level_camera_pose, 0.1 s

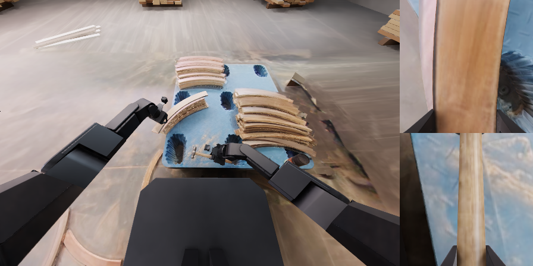R 74 644 209, -49 86 13, 23 -1 97, 21. L -220 555 410, 15 96 25, 86 0 -50, 45. Base. Camera 865, 1 87 50, 100 -1 0
R518661302451586513523499597021 L445639353515596525586500450045 B500500500

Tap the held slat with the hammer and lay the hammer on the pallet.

R520664302452587512523499597000 L444641359515596525587499451000
